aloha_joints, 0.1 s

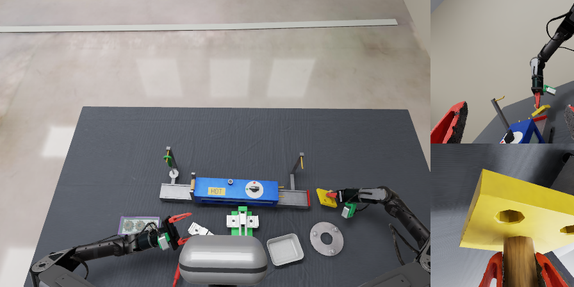R joints 18 109 -100 -143 47 -24, 453 -467 83, 31 55 -77, -27 83 49, 21. L joints 3 117 -48 48 -35 27, 281 102 276, 19 -92 35, -80 -35 -49, 67. Camera 62 -3 1261, 48 2 -88, -1 -100 -2
[0.050, 2.043, -0.836, 0.836, -0.617, 0.479, 0.74, 0.315, 1.906, -1.738, -2.492, 0.827, -0.413, 0.24]

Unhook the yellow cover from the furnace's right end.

[0.050, 2.043, -0.836, 0.836, -0.617, 0.479, 0.75, 0.291, 1.898, -1.715, -2.565, 0.765, -0.614, 0.00]
